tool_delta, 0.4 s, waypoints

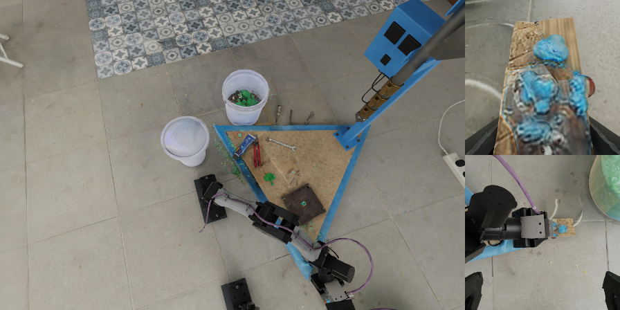R 322 747 -196, 47 87 14, 28 0 -96, 90. L 385 1057 -177, 24 65 -72, -94 -2 -34, 53. Camera 1054, 0 93 37, 100 0 0

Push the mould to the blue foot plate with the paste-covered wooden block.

R500500500 L548499455516504490459
